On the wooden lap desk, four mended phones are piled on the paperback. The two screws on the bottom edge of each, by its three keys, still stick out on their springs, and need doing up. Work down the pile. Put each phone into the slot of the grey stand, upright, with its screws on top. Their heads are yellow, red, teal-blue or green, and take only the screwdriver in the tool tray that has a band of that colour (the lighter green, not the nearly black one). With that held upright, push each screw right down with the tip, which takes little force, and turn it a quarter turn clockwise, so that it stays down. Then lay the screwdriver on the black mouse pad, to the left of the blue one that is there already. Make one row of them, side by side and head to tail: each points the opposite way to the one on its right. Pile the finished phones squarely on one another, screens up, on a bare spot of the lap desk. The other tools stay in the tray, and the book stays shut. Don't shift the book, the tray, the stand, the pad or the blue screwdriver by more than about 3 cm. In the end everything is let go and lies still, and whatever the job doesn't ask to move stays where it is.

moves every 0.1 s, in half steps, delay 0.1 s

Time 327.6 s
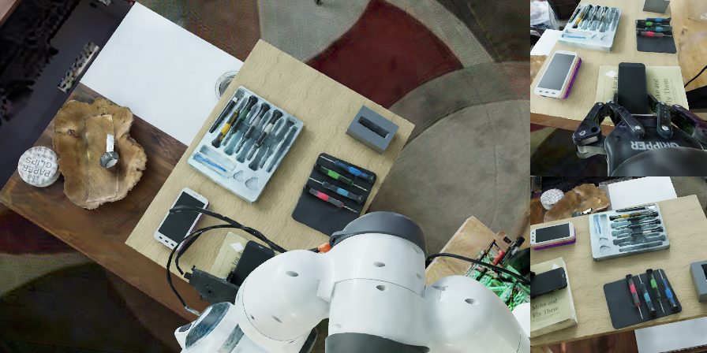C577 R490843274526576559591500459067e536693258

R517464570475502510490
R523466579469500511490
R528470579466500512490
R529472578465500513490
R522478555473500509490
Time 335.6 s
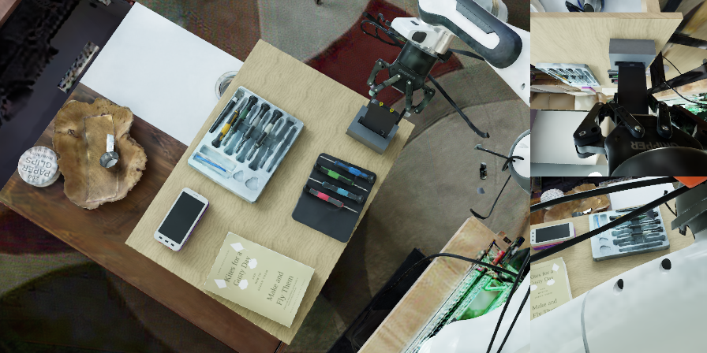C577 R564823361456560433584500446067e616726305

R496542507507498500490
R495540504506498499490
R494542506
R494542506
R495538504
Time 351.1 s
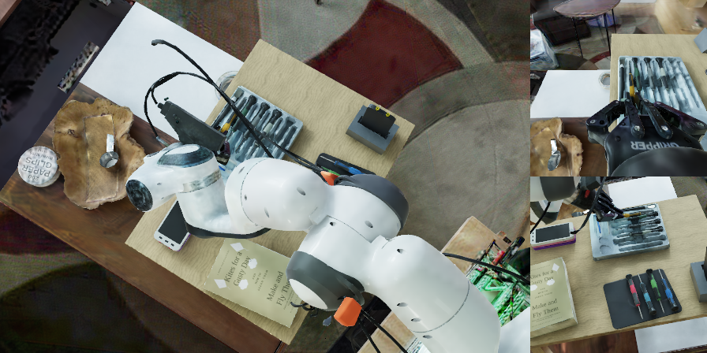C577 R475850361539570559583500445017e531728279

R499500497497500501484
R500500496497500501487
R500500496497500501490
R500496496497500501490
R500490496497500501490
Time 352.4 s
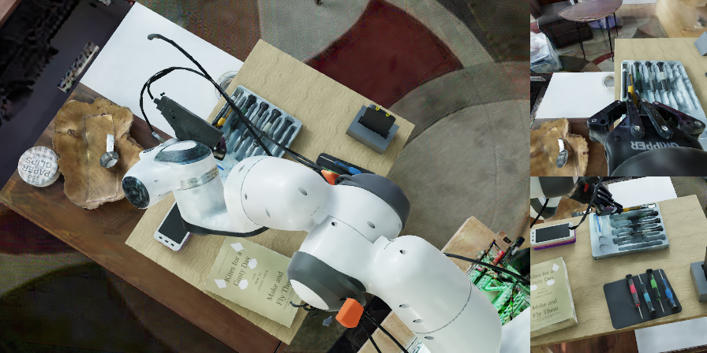C577 R473846363538570560583503445011e531726279

R518474483495502497490
R518474483495502497490
R518476483495502497490
R519482486493502496490
R519490489495502497490
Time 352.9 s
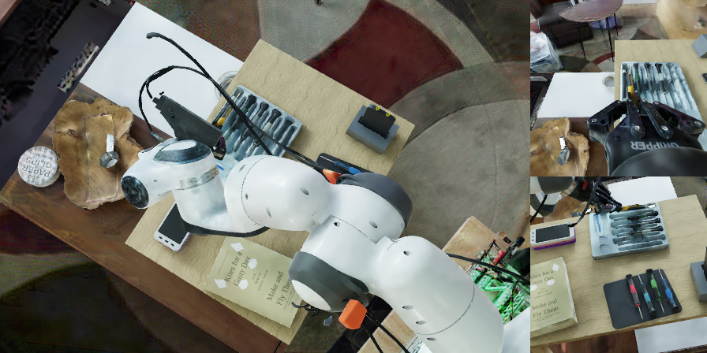C577 R473844362538571560583502445011e532724279

R514498493
R508504495
R501506498
R497504501
R496502502
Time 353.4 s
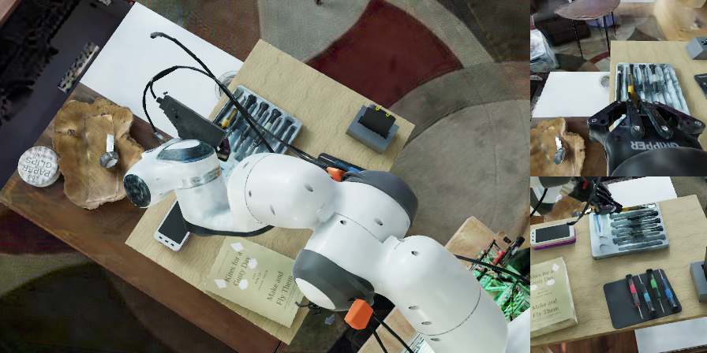C577 R475843361539571558583500444011e533721279

R495502504
R495502504
R495502504
R495502504
R495502504
R495502504
R495504504
R496504502
R499506502
R499504502
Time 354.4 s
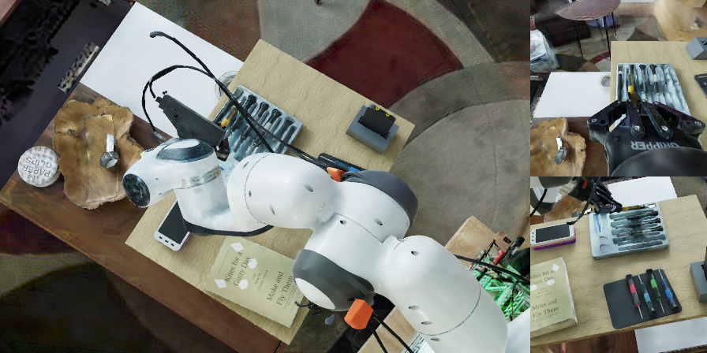C577 R475842361539571558583500444011e533721279

hold
hold
hold
hold
hold
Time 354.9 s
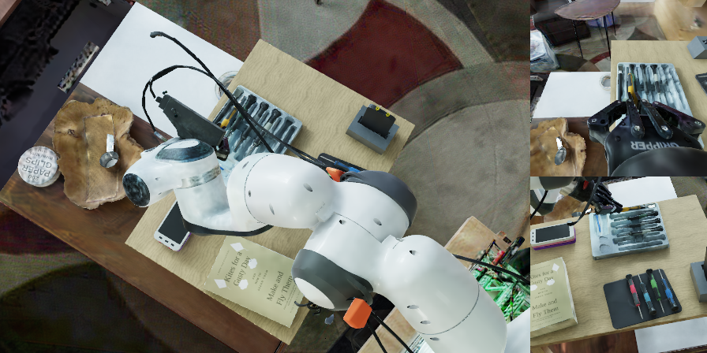C577 R475843361539571558583500444011e534721280

R508480498496500502490
R517460499492498505490
R548430500480498513490
R578404500468496520490
R604392497457494527490
R620388494453492532490
R627394484452490534490
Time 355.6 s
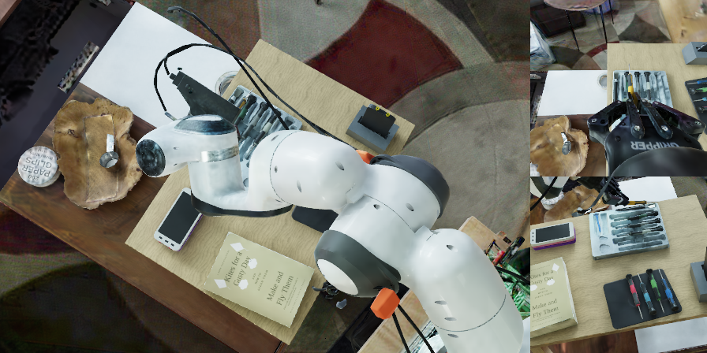C577 R482832365534582546582498443011e544710283

R626402474453490532490
R621410466453488532490
R616416467455488530490
R612420470456488531490
R611422476459490531490
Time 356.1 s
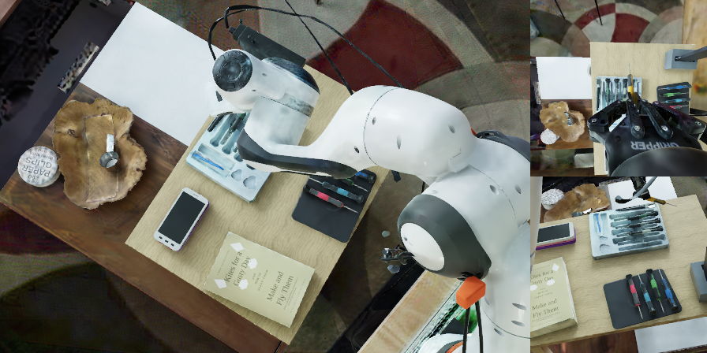C577 R504815366515597517584496446011e569690286

R610426480460490529490
R613430480459490526490
R606436480460492522490
R599440483463492521490
R577450487470492517490
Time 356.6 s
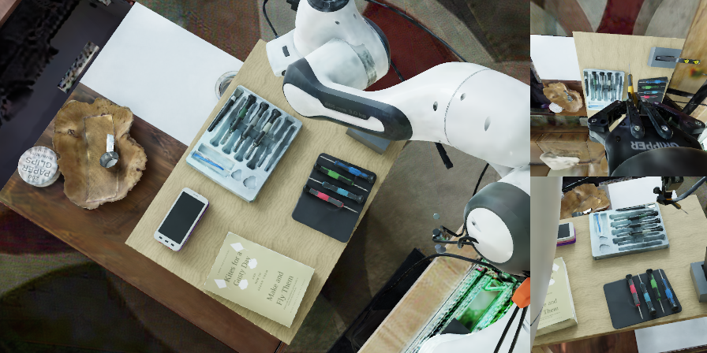C577 R524802365496599488587497450011e587684284

R571452493470494517490
R573454494468494517490
R563462498471494515490
R569464504469496518490
R572466506465496521490
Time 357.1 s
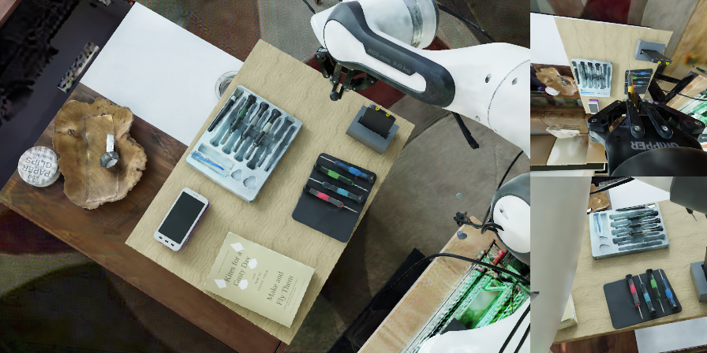C577 R538793363487594468589496454011e595684285

R562472507469496518490e530540536
R566476512469496518490e530552543
R568480513468496517490
R563482512470498517490
R560490514474500514490
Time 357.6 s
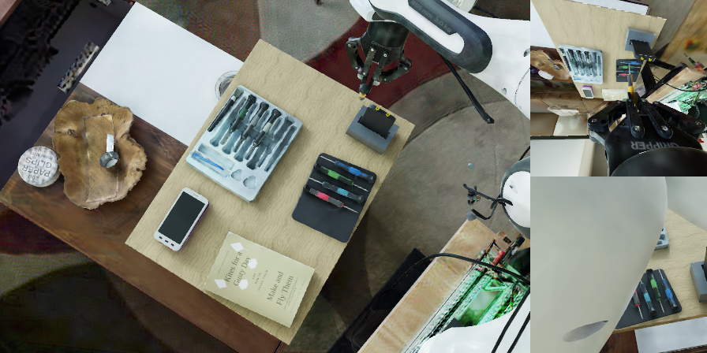C577 R551787363480583449591496458011e601691291

R552496515478500512490
R545500512479500510490
R536500511483500508490
R524502511490500505490
R520508510493500503490
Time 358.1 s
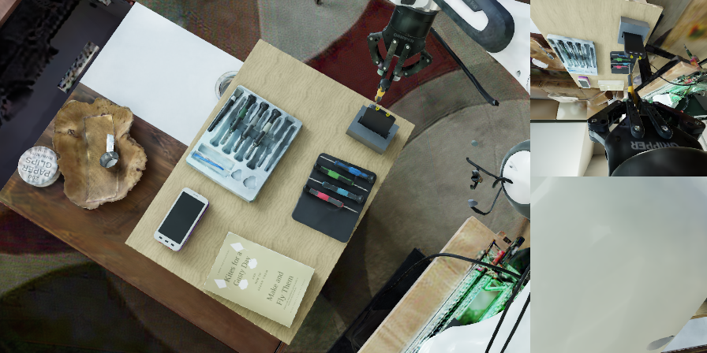C577 R559786363474573437591497459011e605700297

R516512508
R517514506496500500490
R517516506
R516516505
R515518507
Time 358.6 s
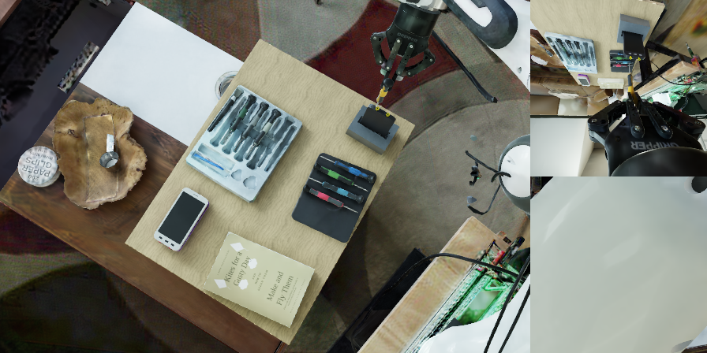C577 R560787364472571435591498459011e605704299

R513514506
R513510506
R514506504
R514504504
R512504503
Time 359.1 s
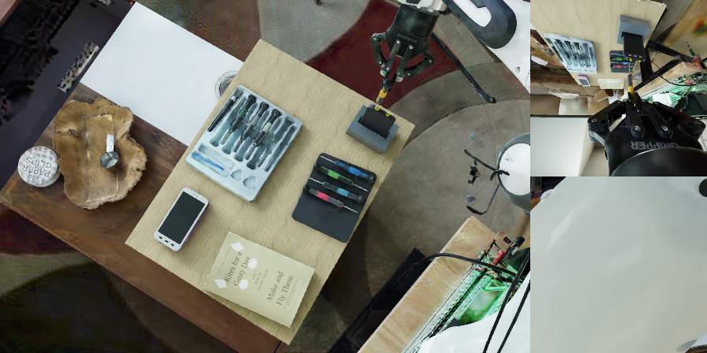C577 R560789364472570434591498459011e605706300

R511502502
R507500500
R506500499
R506500499
R504500498
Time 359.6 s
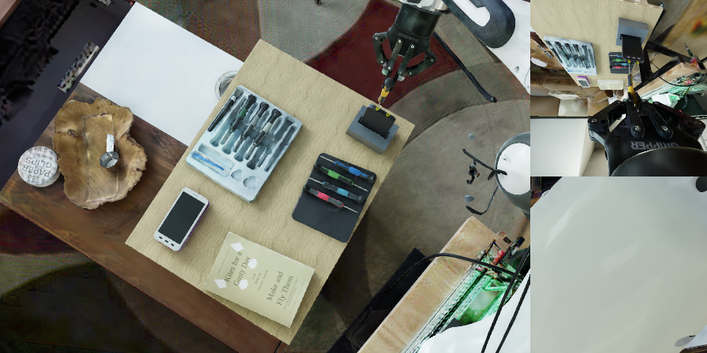C577 R561789365473571435591497459011e605706300

hold
hold
hold
hold
R498500499
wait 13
R500504500
hold
R500504500
R500504500
R499506502
R499506502
R501506503
R501508503
R500508504
R500508504
R498510503
R498508503
R497508505
R498508506
